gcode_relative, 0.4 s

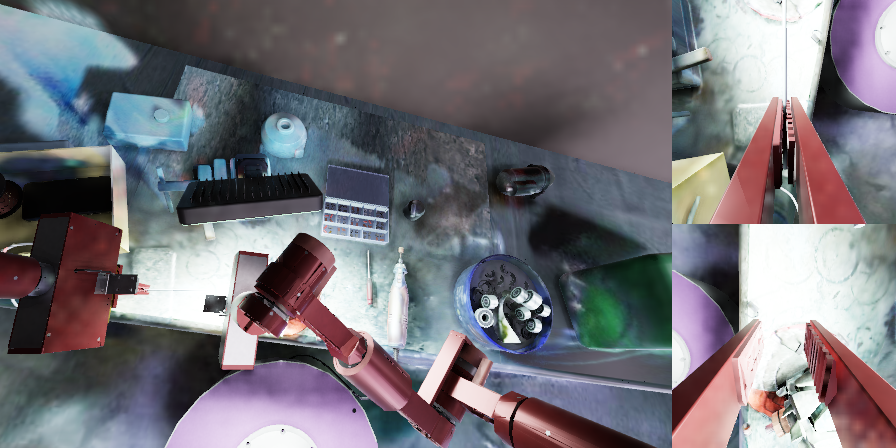R 408 3 108, 19 12 -98, 94 -32 14, 27. L 460 145 161, -1 -35 -94, -97 23 -7, 2. Base. Head -20 72. Camera 327 -21 744, 28 -30 -91, -26 -94 22

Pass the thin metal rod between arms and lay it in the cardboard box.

T1 G91 G1 X0.0 Y0.0 Z0.0 A0.0 B0.0 C0.0 S25.2
T2 G91 G1 X10.1 Y11.4 Z10.3 A-0.1 B0.5 C2.6 S0.0
